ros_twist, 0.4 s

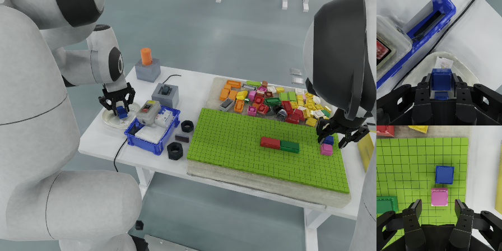R 483 -319 63, 0 0 -100, 0 -100 0, 53. L 467 431 28, -1 0 -100, -65 76 0, 30. Camera -115 2 679, 65 18 -74, 26 -96 0

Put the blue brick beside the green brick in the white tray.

right_twist: {linear: {x: 0.000, y: 0.000, z: 0.000}, angular: {x: 0.00, y: 0.00, z: 0.00}}
right_gripper: {position: 0.054}
left_twist: {linear: {x: 0.000, y: -0.001, z: 0.000}, angular: {x: 0.00, y: 0.00, z: 0.00}}
left_gripper: {position: 0.000}
